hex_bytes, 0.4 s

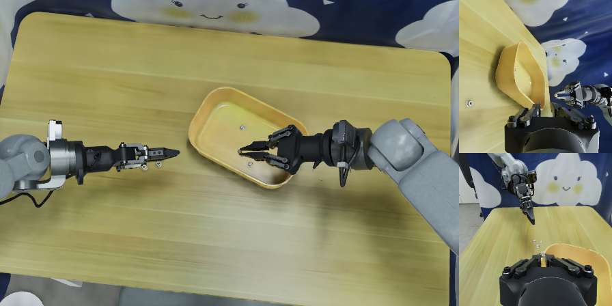R 28 1196 370, -87 48 10, 12 -1 99, 10. L -110 1193 366, 94 29 16, 31 -95 -11, 22. Camera 1333, 0 96 29, 100 0 0

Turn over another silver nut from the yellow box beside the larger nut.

9547BC840811A677F2F077F59278874E782B6BCC44
